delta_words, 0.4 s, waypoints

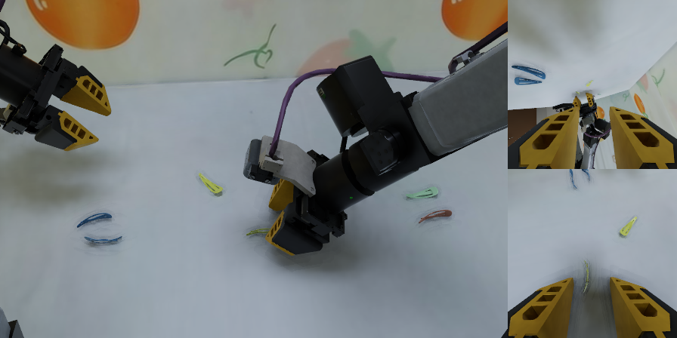R 29 506 354, -65 75 5, 10 2 99, 44. L -199 434 451, 73 69 0, 23 -25 94, 35. Camera 530, 0 76 65, 100 0 0

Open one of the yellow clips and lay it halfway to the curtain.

R left 7 down 8 away 9 tipaway 0 open 1 L right 0 tipaway 0 open 1
